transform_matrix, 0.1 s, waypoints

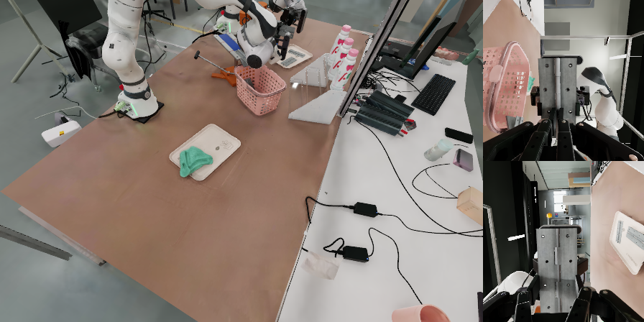R 515 44 332, -2 100 0, -1 0 -100, 56. L 508 63 332, 1 -100 0, 2 0 100, 7. Camera 845 -1154 858, -22 54 -81, 90 44 5
right matrix: 1.000 -0.005 -0.025 0.515 0.025 -0.003 1.000 0.044 -0.005 -1.000 -0.003 0.332; gripper: 0.056
left matrix: 1.000 0.016 0.012 0.508 0.012 0.002 -1.000 0.063 -0.016 1.000 0.002 0.332; gripper: 0.007

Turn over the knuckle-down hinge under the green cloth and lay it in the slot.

right matrix: 1.000 0.004 -0.020 0.514 0.020 -0.011 1.000 0.045 0.004 -1.000 -0.011 0.332; gripper: 0.072
left matrix: 1.000 0.012 0.013 0.507 0.013 0.001 -1.000 0.063 -0.012 1.000 0.001 0.332; gripper: 0.000
